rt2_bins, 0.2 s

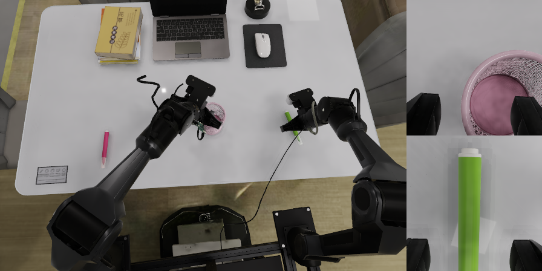R 359 -341 33, 12 0 -99, 23 -97 2, 47. L 410 -23 117, 41 -31 -86, -60 -80 0, 44. Camera 160 -1 748, 26 -3 -97, -8 -100 1

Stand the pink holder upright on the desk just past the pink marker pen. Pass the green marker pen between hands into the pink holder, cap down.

0 128 128 119 129 132 128 137 129 127 118 127 128 128 132
